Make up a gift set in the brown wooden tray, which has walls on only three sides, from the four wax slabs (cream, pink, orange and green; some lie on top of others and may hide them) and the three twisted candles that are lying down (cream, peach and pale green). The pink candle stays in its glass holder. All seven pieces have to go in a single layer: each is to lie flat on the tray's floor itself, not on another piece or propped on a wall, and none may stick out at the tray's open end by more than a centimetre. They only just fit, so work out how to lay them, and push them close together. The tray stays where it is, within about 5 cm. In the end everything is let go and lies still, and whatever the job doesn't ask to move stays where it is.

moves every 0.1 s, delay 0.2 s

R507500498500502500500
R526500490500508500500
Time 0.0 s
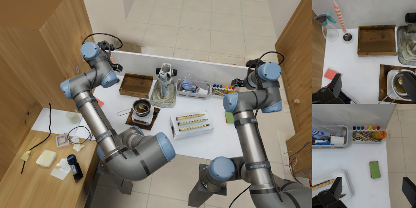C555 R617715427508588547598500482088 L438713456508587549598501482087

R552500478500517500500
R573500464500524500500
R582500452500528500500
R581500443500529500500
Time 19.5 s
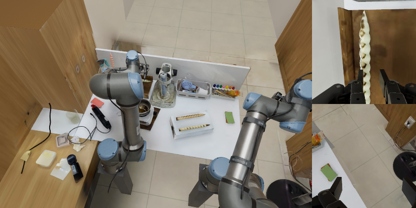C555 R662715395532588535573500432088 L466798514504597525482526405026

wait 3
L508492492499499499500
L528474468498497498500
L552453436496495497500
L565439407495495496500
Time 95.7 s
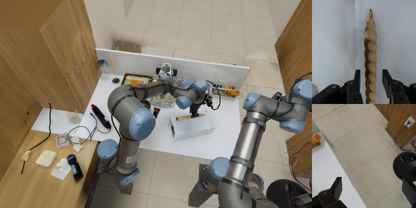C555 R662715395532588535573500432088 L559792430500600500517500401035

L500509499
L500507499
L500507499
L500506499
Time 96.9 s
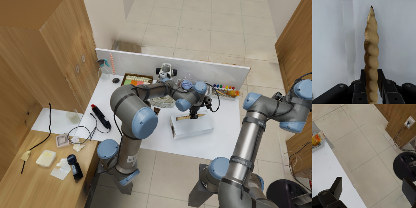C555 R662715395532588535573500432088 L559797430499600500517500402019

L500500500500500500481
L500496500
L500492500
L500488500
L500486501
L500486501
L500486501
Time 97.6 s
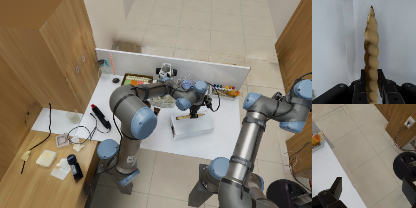C555 R662715395532588535573500432088 L559795430499600500517500402019

L500490501
L500494501
L500498501
L500498501
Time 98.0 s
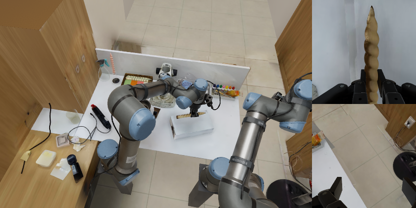C555 R662715395532588535573500432088 L559792430499600500517500402019

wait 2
L494495503
L478485511500501500490
L455471520500503500490
L432459525500505500490
L414452523500506500490
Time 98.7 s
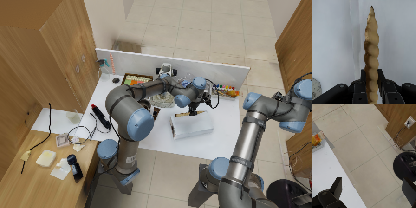C555 R662715395532588535573500432088 L555788433499600500516500401019

L404451516500506500490
L401455506500507500490
L405461496500507500490
L414469488500507500490
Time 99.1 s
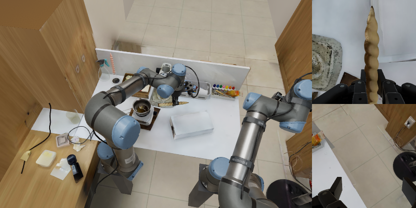C555 R662715395532588535573500432088 L524771440499600500509500400019

L429477483500505500490
L447485483499504500490
L468492487
L486497494
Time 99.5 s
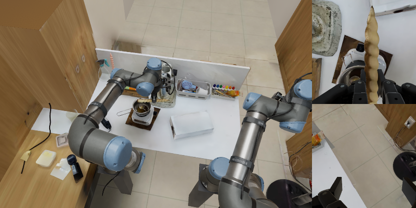C555 R662715395532588535573500432088 L495760436499600501501501400019

L497500498
hold
hold
hold
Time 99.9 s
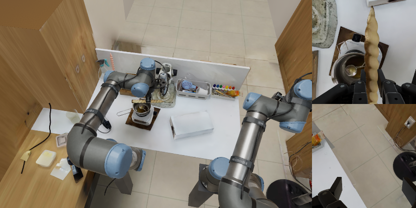C555 R662715395532588535573500432088 L489759434500600500500500400019

L499503508500501500490
L496510529500503500490
L490520559501505500490
L482533585500506500490
L472546600500507500490
L462557605500508500490
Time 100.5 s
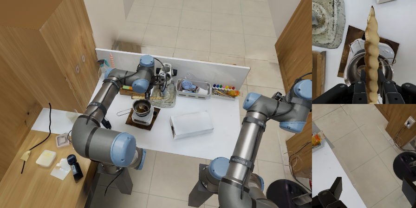C555 R662715395532588535573500432088 L487763447500600500496500400019

L455564599500508500490
L452565585500507500490
L457557564500506500490
L470538540500504499490
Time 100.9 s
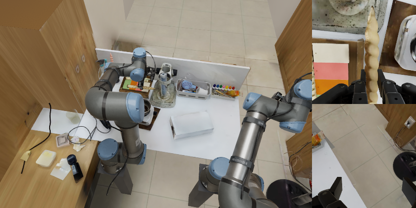C555 R662715395532588535573500432088 L473784482500600500487500401019

L486517518
L497504506
L500500501
hold
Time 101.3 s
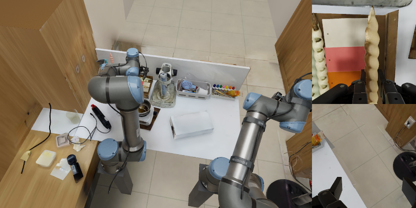C555 R662715395532588535573500432088 L464797496500600499482499402019

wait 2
L498501497
L496503494
L495505491
L494506492
L495507492
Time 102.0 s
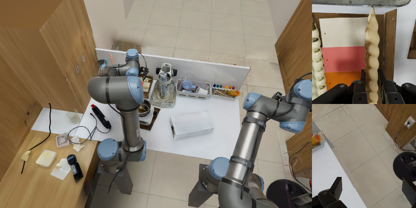C555 R662715395532588535573500432088 L463798495500600499482499402019

L495508493
L497509495
L497509497
L499506499
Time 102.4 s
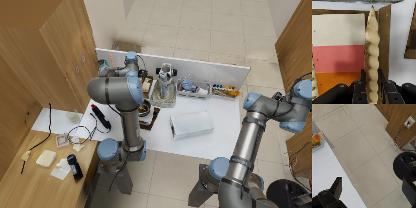C555 R662715395532588535573500432088 L462800492500600499482499402019

L499506499
L499505500
L499505500
L500502500
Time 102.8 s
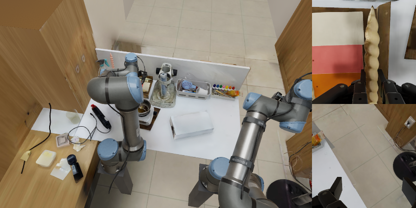C555 R662715395532588535573500432088 L461802491500600500482500402019

L500501500500500500514
L500500499500500500508
L500500500500500500508
hold
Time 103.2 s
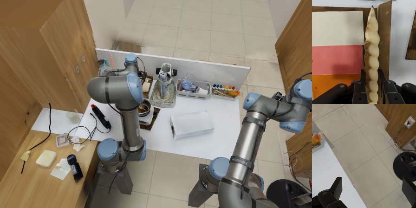C555 R662715395532588535573500432088 L461803491500600500482500402021

L500495500
L500490500
L500486500500500500530
L500485501501500500530
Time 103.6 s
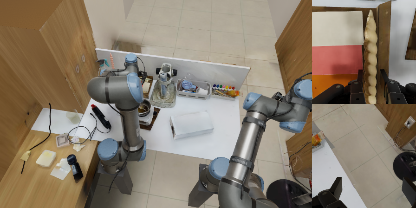C555 R662715395532588535573500432088 L461803491500600499482499402027

L500485500501500500540
L500484500500500500540
L500489500500500500534
L500494501500500500521
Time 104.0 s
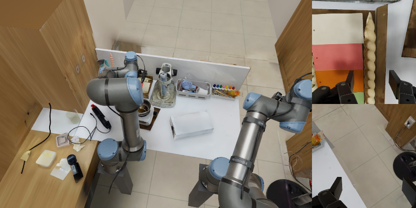C555 R662715395532588535573500432088 L461798491500600500482500402060

L500499501500500500508
hold
hold
hold
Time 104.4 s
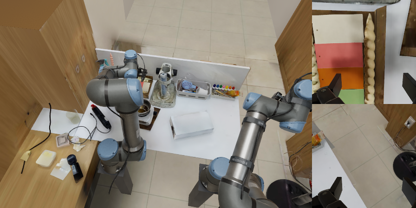C555 R662715395532588535573500432088 L461796491500600500482500402087

hold
L499491505
L498468518
L496439531
L494418535
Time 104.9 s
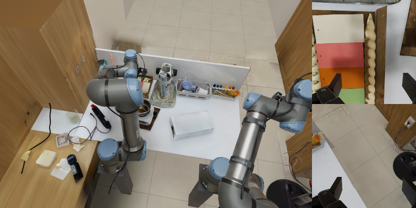C555 R662715395532588535573500432088 L461794492500600499482499402087

L494418528
L496439517
L498470507
L499491502
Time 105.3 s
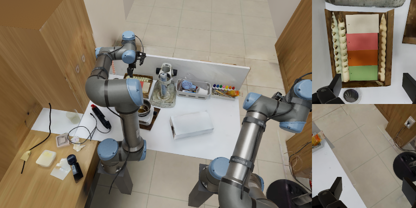C555 R662715395532588535573500432088 L460768503500600499482499402087

L499498500
hold
hold
hold
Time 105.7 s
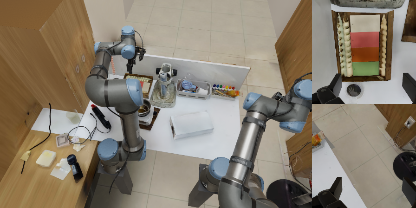C555 R662715395532588535573500432088 L460763504500600499482499402087

hold
hold
hold
hold
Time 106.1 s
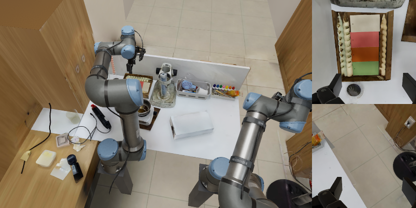C555 R662715395532588535573500432088 L459763504500600499482499402087

hold
hold
hold
hold
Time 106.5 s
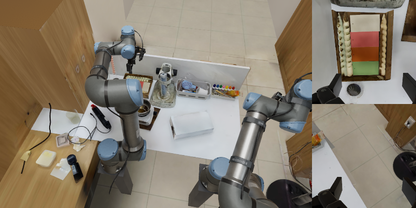C555 R662715395532588535573500432088 L459763504500600499482500402087

hold
hold
hold
hold
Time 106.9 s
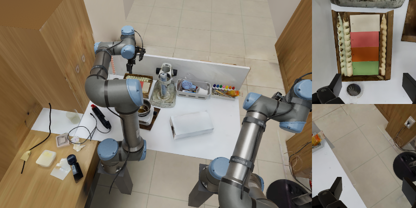C555 R662715395532588535573500432088 L459763504500600499482500402087

done
